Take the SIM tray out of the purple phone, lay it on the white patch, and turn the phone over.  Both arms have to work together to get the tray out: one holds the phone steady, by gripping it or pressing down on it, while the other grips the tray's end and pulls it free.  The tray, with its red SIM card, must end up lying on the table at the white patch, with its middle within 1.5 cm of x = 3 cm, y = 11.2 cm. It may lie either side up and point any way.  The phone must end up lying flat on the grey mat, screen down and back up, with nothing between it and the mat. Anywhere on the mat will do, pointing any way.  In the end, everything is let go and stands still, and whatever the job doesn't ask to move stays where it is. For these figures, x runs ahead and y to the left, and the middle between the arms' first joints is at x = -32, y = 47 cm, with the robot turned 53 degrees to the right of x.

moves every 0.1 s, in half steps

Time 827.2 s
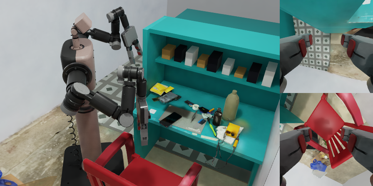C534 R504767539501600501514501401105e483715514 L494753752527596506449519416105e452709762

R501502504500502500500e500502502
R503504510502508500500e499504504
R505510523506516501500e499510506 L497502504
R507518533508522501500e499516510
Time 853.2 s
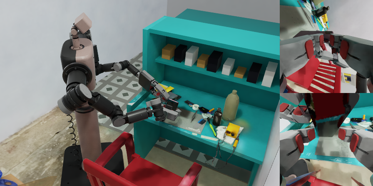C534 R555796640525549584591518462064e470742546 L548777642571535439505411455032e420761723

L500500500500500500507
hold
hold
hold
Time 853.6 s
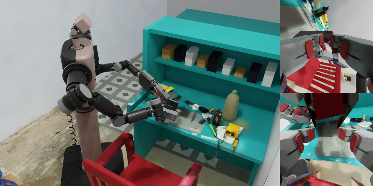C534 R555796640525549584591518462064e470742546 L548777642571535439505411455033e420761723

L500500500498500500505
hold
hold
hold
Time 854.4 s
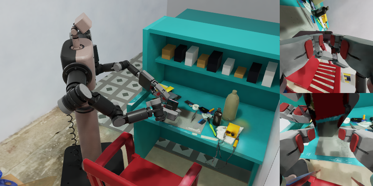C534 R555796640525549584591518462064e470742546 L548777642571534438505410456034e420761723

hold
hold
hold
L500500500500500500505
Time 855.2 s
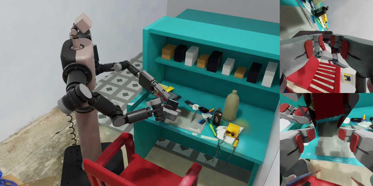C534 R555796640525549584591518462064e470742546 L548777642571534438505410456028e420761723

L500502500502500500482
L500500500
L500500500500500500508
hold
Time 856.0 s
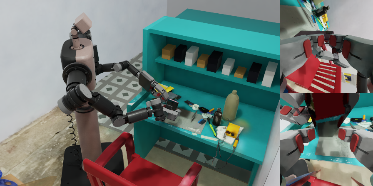C534 R555796640525549584591518462064e470742546 L548778642571535439505411455014e420761723

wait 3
L495498503
L489496505
L489498505
L492498503
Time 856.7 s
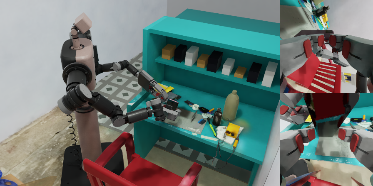C534 R555796640525549584591518462064e470742546 L547777642571535439505411455014e419762723

L492498503
L492498503
L492498503
L494498503
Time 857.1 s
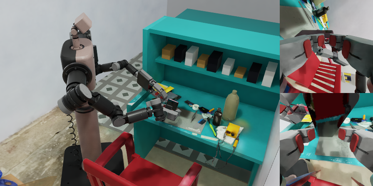C534 R555796640525549584591518462064e470742546 L545776643571535439505411455014e418763724

L494500503
L494500503
L494498501
L496498501
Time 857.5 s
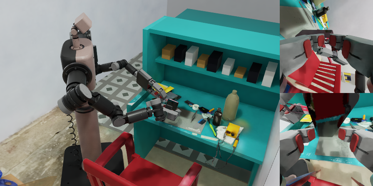C534 R555796640525549584591518462064e470742546 L544776644571534439505411455014e417763724

L496500501
L496500501
L496500501
L496500501
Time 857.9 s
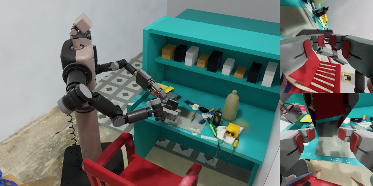C534 R555796640525549584591518462064e470742546 L543776644571534439505411455014e416763724

L496500501
L496500501
L496500501
L496498501
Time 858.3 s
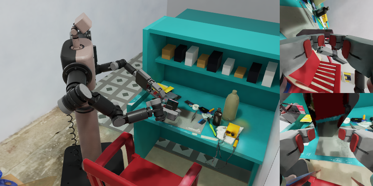C534 R555796640525549584591518462064e470742546 L542776644571534439505411455014e415764724

L496500501
L496500501
hold
hold
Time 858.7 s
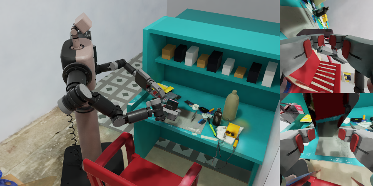C534 R555796640525549584591518462064e470742546 L542776645571534439505411455014e415764724

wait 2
L497508504504500499500e494502499
L494530515517502492500e487504504
L490556529534506485500e478508511
L482580540547510478500e469510518
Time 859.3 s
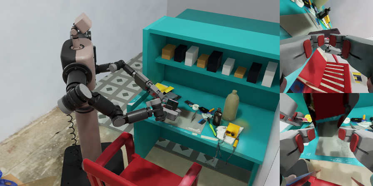C534 R555796640525549584591518462064e470742546 L541782648572538442499417444014e413765725

L474592545558516474500e460512523
L463598547566522473500e458510524
L457594545566524473500e456510524
L454586540564526473500e456508524
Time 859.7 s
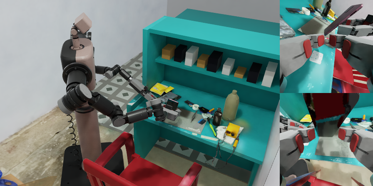C534 R555796640525549584591518462064e470742546 L533803659574549454471461413014e403767731

L453576532560528476500e460506523
L457562522551526481500e467502520
L466544515538522485500e476502515
L479526507523514491500e485500508
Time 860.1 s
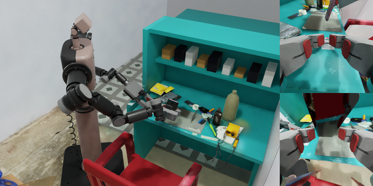C534 R555796640525549584591518462064e470742546 L526815664573554459452497412014e397768734

L492510503508504497500e494500503
hold
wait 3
L498502500
L500504500
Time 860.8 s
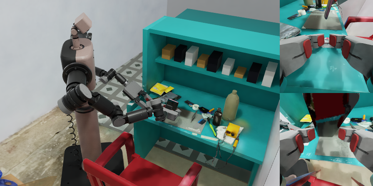C534 R555796640525549584591518462064e470742546 L525816664573554459451500413014e396768735

hold
L500504500
hold
L500504500
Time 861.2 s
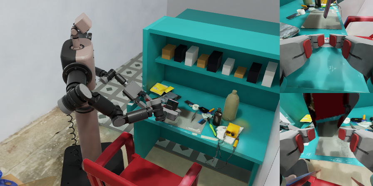C534 R555796640525549584591518462064e470742546 L524816664573554459451500413014e396768735

L500504500
L500504500
L500500500
hold
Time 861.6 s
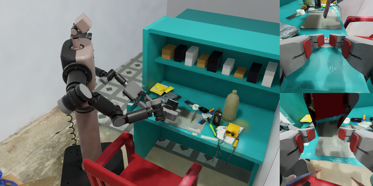C534 R555796640525549584591518462064e470742546 L525816663573554458451500413014e396768735

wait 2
R502498500 L500498500
R504496501 L500494500
R504496501 L500492500500500500522
R502496500 L498492500500500500522
R504492501502504498490 L498486502500500500526
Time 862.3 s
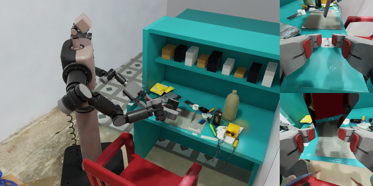C534 R556795640526548584591517462064e470741546 L524815664573554459451500413043e396768735

R508488501503506496490 L498480502500500500518
R514478504505506497490 L495460503500500500540
R522468503505506495490 L494442503500500500540
R524466501505508495490 L492434501500500500530
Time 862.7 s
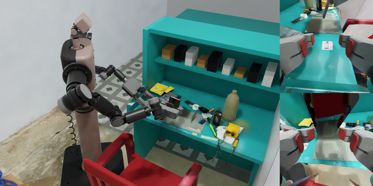C534 R560790641532545584589515458064e468744547 L523806665573555459452499412098e397768735

R524466501505508495490 L492434503500500500514e508500487
R512480502490488468490 L496460501465476517500e481504447
R504494503476470440490 L500488498430450537500
R500500500471468433490 L498502500423442544500
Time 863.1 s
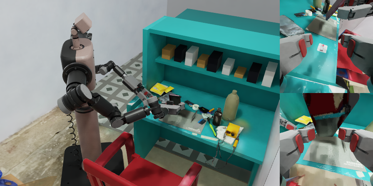C534 R562786641535543583594484469064e467745546 L522799664573554458475464410106e394768724

R500502498473468436490 L498500500423442544500
R500502500473466436490 L500500500423444544500
R500502498471466433490 L500500500424444542500e487480432
R500500498473466434490 L500500500424442542500e490478440
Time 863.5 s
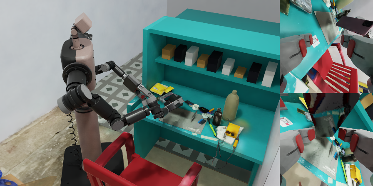C534 R562787641535543584576435501064e468745542 L522799664573554458529420447106e390764706

R500500498473468436490 L498502500425444544500
R500502498485484464490 L500500500458468524500
R500502500497496492490 L500498500489492505500e501498496
Le500506512
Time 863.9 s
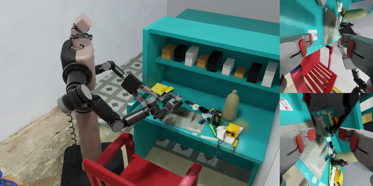C534 R562788641535543583559421516064e468746540 L522800664573554459549416477106e389761698

hold
hold
hold
L503498496e506500501
L508492489498500502500e512502504
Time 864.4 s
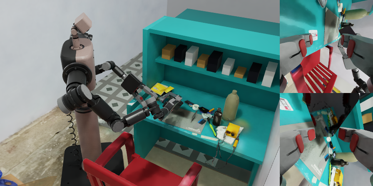C534 R562788641535543583559421516064e468746540 L522799664573554459549416478106e390761698

L513482478494500503500e523504507
L519474468489498505500e529504510
L524468461489496505500e537504511
L526464457489496505500e542504514
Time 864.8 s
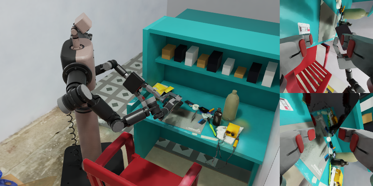C534 R562788641535543583559421516064e468746540 L527793657572553456553416486106e396762700

L526462457487498506500e550502517
L528460457487496506500e556500518
L530460462489492509500e558498518
L529462468491492509500e560494518
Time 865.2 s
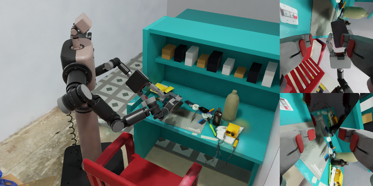C534 R562788641535543583559421516064e468746540 L532785648571553454559419497106e408761704

L530462474491490507500e558490518
L529464480493488505500e556488518
L530468486495488505500e554486518
L529470492495488503500e550484515
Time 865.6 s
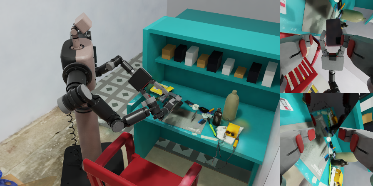C534 R562788641535543583559421516064e468746540 L538778644572554457563423508106e419759707

L527470498496486501500e544484514
L524476503498488502500e539484513
L522480505498490502500e533486511
L516484504498492502500e523490507
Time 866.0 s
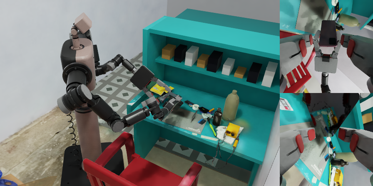C534 R562788641535543583559421516064e468746540 L543774645575555462563424515106e426756710

L510490503e514494504
L504496503e504498503
hold
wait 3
R492492503
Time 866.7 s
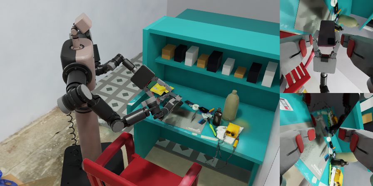C534 R562787641535543583559421516064e468746540 L544773645575555463563424516106e428755710

R481486503
R479484503
R479484503
R479484503
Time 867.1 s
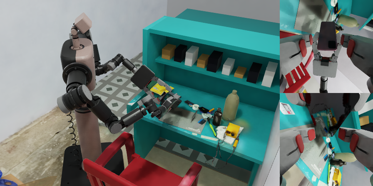C534 R558784641535543583558420516064e465749540 L544773645575555463563424516106e428755710

R477484505
R477484505
R479484503
R488490502
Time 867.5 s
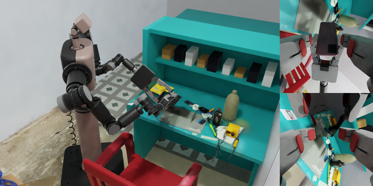C534 R554780642535542583558420516064e462751540 L544773645575555463563424516106e428755710

R496496501
hold
hold
hold
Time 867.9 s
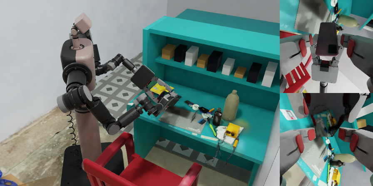C534 R554780642535543583558420516064e462752540 L544773645575555463563424516106e428755710

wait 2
L500500498500498500460
L500500498500498500460
L500500500500500500460
L500500502498500500460
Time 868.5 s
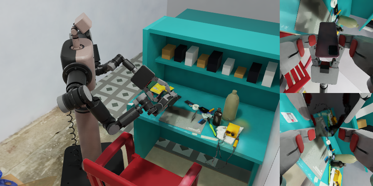C534 R552780643534542584560421515064e462752541 L544774645575555464563424516064e428755710

L500500500498500500460
L500500500500500500460
L500500500500500500460
hold
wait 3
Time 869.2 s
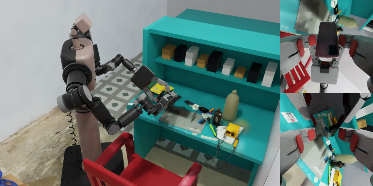C534 R552780643534542584560421515064e462752541 L544774645575555463563424516064e428755710

R500502500500500500540
R500500500500500500540
R500500500500500500540
R500500500502502502513
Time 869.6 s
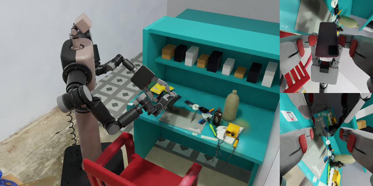C534 R553780643535542584558420516099e462752541 L544774645575555463564425516064e428755710

R500500500500500502511
R500500502500500502505
hold
hold
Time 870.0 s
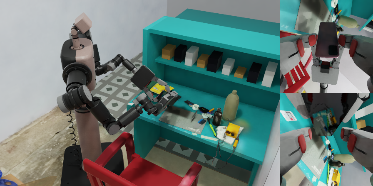C534 R553779642535542584558420516106e462752540 L544774645575555463564425516064e428755710

hold
R494488485
R488478470
R485462445
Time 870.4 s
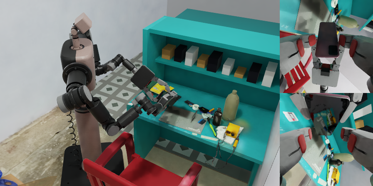C534 R551776638535542584558420516106e461752538 L544774645575555463564425516064e428755710

R484452427
R493464447
R502484472
R502490484
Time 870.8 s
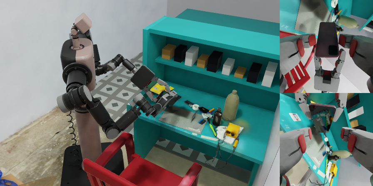C534 R550770629535542584558420516106e461752533 L544774645575555463564425516064e428755710

R502492486
R502492486
R502492486
R504494488
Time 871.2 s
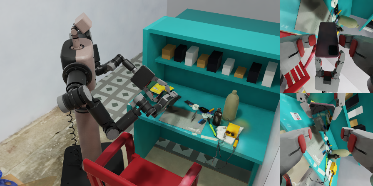C534 R550769626535542584559421516106e462752531 L544774645575555463564425516064e428755710

R503494490
R501494492
R501496492
R501496492
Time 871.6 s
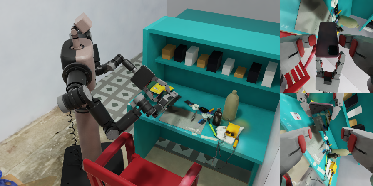C534 R551768624535542584559421516106e462751530 L544774645575555463564425516064e428755710

R501496494
R501498494
R501498494
R501498494
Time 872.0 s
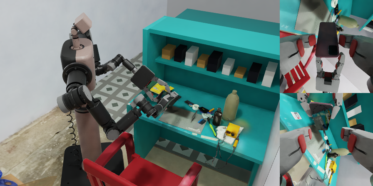C534 R551767623535542584559421516106e463751529 L544774645575555463564425516064e428755710

R501498496
R501498496
R501496496
R501496496
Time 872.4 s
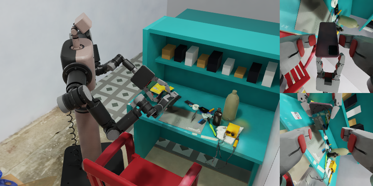C534 R551767622535542584559421516106e463751529 L544774645575555463564425516064e428755710

R501498496
R501498496
R501498496
R503498496
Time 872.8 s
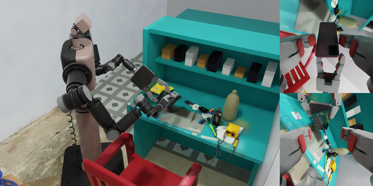C534 R551766621535542584559421516106e463750528 L544774645575555463564425516064e428755710

R501498496
R501498496
hold
hold
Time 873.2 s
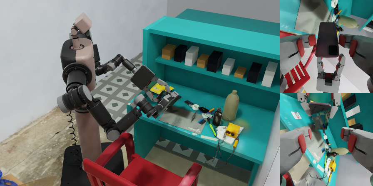C534 R551766620535542584559421516106e463750528 L544774645575555463564425516064e428755710

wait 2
L500500498502500500490e500500500
L503504496506504497490e502498500
L505506493511510493490e502500502
L508510489517514492490e506498503
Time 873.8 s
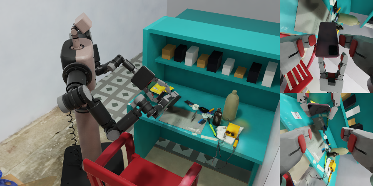C534 R551766620535542584559421516106e463750528 L544774643575555462562422508064e428755710

L508514485524518489490e510494503
L510518485528522488490e511494506
L512524484532524486490e513494506
L514526484535526483490e513494508
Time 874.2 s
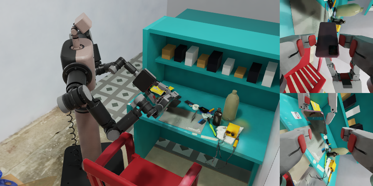C534 R551766620535542584559421516106e463750528 L546779640574556462552417480064e430754711

L514530484539530483490e513494508
L514534486541532483490e517490508
L516534488541532481490e517490510
L517538492543534480490e515492510
